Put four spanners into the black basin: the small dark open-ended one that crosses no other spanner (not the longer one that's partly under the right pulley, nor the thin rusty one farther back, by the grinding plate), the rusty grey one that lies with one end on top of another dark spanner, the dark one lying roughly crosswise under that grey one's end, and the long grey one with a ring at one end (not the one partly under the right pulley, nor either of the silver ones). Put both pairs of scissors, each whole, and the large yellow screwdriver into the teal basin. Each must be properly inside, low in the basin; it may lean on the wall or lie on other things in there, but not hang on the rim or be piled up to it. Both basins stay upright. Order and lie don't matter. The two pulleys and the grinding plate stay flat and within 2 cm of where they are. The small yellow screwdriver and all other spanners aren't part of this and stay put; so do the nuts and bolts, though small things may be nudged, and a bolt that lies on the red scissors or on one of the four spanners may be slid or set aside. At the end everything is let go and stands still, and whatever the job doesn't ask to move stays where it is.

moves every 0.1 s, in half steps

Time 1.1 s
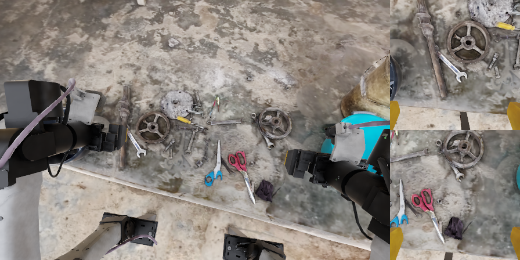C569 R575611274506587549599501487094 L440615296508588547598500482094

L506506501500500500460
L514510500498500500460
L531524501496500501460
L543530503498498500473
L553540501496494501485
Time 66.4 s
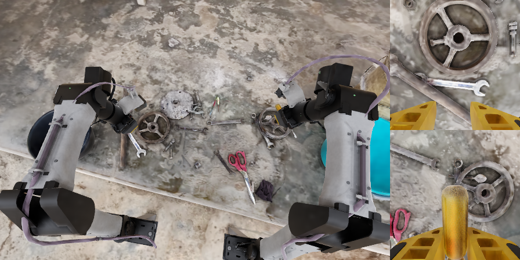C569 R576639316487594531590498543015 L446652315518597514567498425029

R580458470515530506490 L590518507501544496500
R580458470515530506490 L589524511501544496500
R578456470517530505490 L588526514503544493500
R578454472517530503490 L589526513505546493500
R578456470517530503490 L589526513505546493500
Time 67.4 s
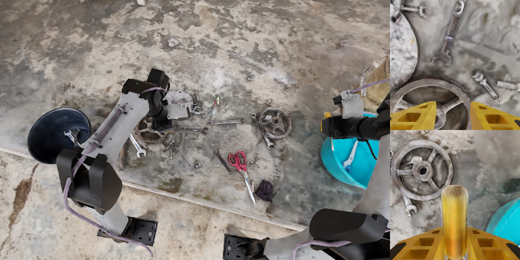C569 R611638308498591541600498508015 L477665318522598501520497402029

R581486478513530504490 L591526511503546491500
R582492480511528504490 L591528509501546492500
R586494483511528504490 L580532507501540492500
R589486485514530502490 L569538500501536494500
R591480487516530499490 L548542496499526494500
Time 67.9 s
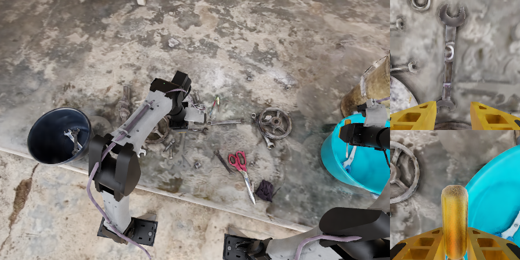C569 R629642302505590543599501488015 L493673320522597495494497400029

R589478485516530499490 L536544500501518494500
R591478487516530499490 L522536498501512492500
R591482485514530500490 L515532491497508494500
R581492486514528498490 L509526482493508495500
R569500488514524498490 L507524481491506497500
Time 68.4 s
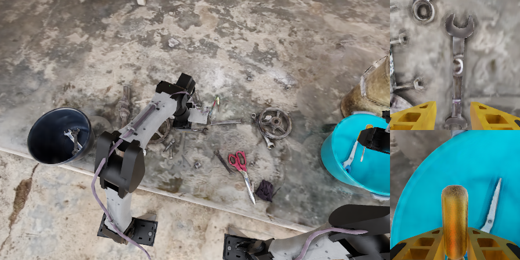C569 R646644299513588546596501472015 L496677322523597497489500401029

R547520490512518498490 L507520481493506497500
R529544491508514501490 L507518481493506495500
R508570486503510506490 L507518481493506495500
R500570486503508506490 L507516481493506495500
R500564486503506504490 L508512485495504497500
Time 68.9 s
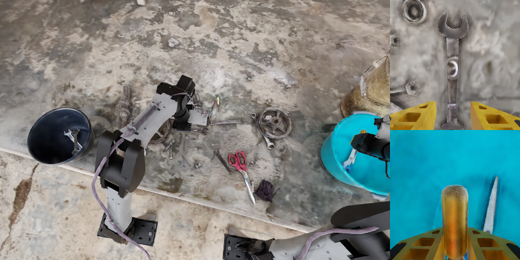C569 R651659300515587547594501467015 L496679321524597495488498401029

R500554488504506501490 L507506491
R502528487504506499490 L505502493
R502524487504506501490 L504500497
R507522491504506499490
R504524489504506501490
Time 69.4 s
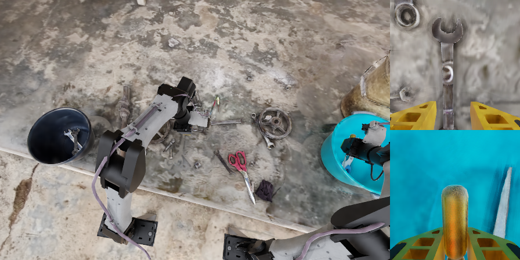C569 R651669299516586548594501467015 L497680320525597494487497401029

R504522487502506502490
R504520489
R506518489502504502490
R504518489502504502490
R504518489502504502490
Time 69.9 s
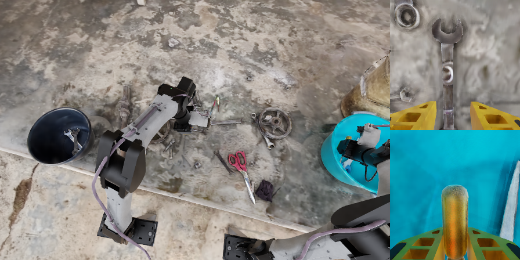C569 R651674299516586548594501467015 L497680320525597494486497401029

R504516489502504502490
R504510489502504502490
R504510489502506502490
R506510489502504502490
R506506489502504502490
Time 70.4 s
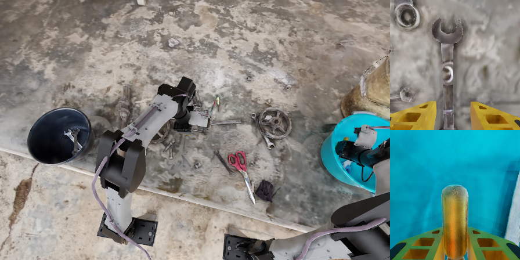C569 R651676299516586548594500467015 L497680320525597494486497401029

R504504489502504502490
R506498489502504502490
R507496491502504502490
R507496491
R507496491502504502490
R505496491
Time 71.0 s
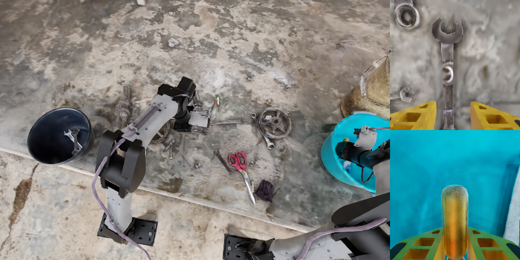C569 R651678298516586547594501466015 L497680320525597494486497401029

R501496496
R498494500
R498492502
R498492502
R500492502
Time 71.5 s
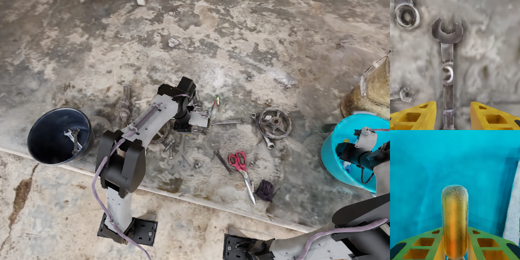C569 R651678298516587548594502465015 L497680320525597494486497401029

R500492502
R502492502
R502492502
R500492502
R502492502
R502492502
R502494502
R502494502
R502494502
R502492502
R502494502
R502494502
R502494502
R502494502502500498515 L498506500
R500494502502500498515 L500510500
R500494500502500500512 L500516498
R498496498 L500518500
R498496498 L500520498
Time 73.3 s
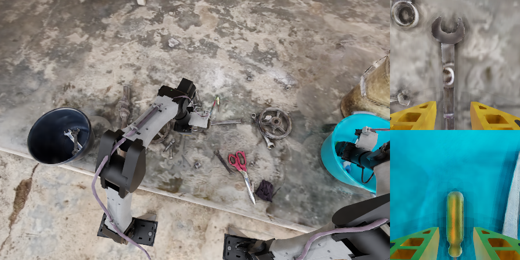C569 R651678298516586548594502465028 L497681320525597495486498401029

L500520498
L500520498
R497504496 L500522498
R499506496 L500526498
R497506496 L497530494
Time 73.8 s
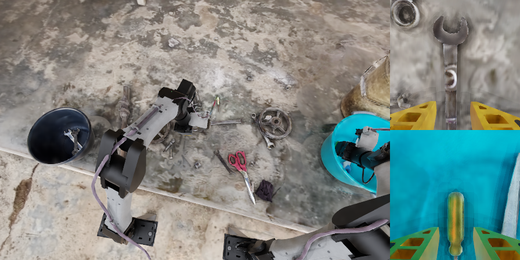C569 R651677298516586549594502465028 L497683321526597496486499401029

R500504498 L497534494
R500504498 L497536494494500503500
L499536496494500503500
L497540494494500503500
L497542492494500503500
